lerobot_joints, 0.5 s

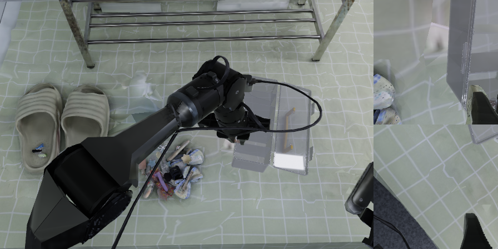R joints -3 41 -35 11 66 -61, 153 -272 161, 39 12 -91, 78 -57 26, 31. L joints -44 120 -105 -11 66 -32, 311 -65 101, 0 -26 -96, -21 -94 26, 17. Camera 9 49 761, 45 0 -89, -1 -100 0
{"right_j1.pos": -3.0, "right_j2.pos": 41.0, "right_j3.pos": -35.4, "right_j4.pos": 11.4, "right_j5.pos": 65.7, "right_j6.pos": -61.4, "right_grip.pos": 30, "left_j1.pos": -44.0, "left_j2.pos": 120.2, "left_j3.pos": -104.6, "left_j4.pos": -11.0, "left_j5.pos": 65.6, "left_j6.pos": -31.5, "left_grip.pos": 17}

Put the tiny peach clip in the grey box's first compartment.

{"right_j1.pos": -3.0, "right_j2.pos": 41.0, "right_j3.pos": -35.4, "right_j4.pos": 11.4, "right_j5.pos": 65.7, "right_j6.pos": -61.4, "right_grip.pos": 30, "left_j1.pos": -48.0, "left_j2.pos": 124.1, "left_j3.pos": -104.9, "left_j4.pos": -12.4, "left_j5.pos": 61.0, "left_j6.pos": -33.9, "left_grip.pos": 12}
